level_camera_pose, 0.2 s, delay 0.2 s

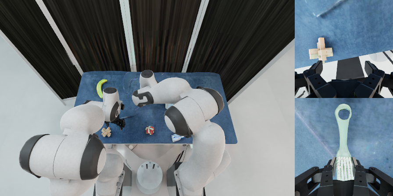R -10 1052 564, -1 100 0, 14 0 -99, 30. L -223 1022 351, -8 95 -29, 97 0 -26, 85. Camera 1139, 0 87 49, 100 0 0
R497763391499600500514500401030 L444756338492595471597500474085

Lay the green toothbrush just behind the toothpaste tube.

R515759381500600499515499401000 L444755338492595471597500474085
